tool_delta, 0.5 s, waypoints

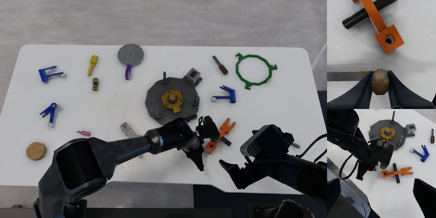R 171 567 144, -41 77 49, 77 0 64, 99. L 92 807 212, 26 96 9, 35 -1 -94, 20. Camera 852, -1 92 40, 100 1 0

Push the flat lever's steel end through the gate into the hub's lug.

R500500500500500500501 L498484500501499499480
